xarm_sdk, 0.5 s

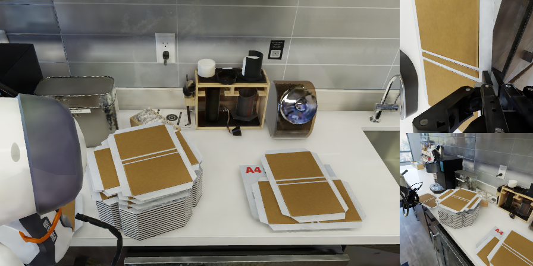R 363 227 25, 64 20 -74, -71 -21 -67, 7. Camera -106 -212 777, 79 1 -62, 3 -100 2
arm.set_servo_cartesian([362.9, 226.6, 25.1, -137.9, 0.4, -72.9])
arm.set_gripper_position(68)

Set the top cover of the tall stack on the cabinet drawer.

arm.set_servo_cartesian([352.7, 221.5, 58.5, -138.0, 0.1, -73.2])
arm.set_gripper_position(530)
